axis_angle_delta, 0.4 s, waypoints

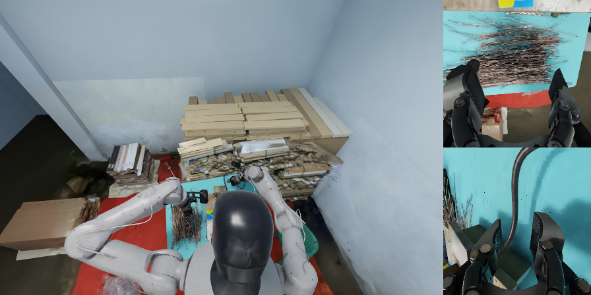R 566 -3 69, 16 67 -73, 32 -73 -60, 35. L 295 206 205, 5 -25 -97, -98 -19 0, 76. Camera -71 46 1128, 67 1 -74, 4 -100 2

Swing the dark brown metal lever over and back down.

right position: 0.7 3.0 -3.1; rotation: -0.49 -0.72 0.50 0.1; gripper: 3.4
left position: 0.0 0.0 0.0; rotation: -0.42 0.77 -0.48 0.1; gripper: 7.7
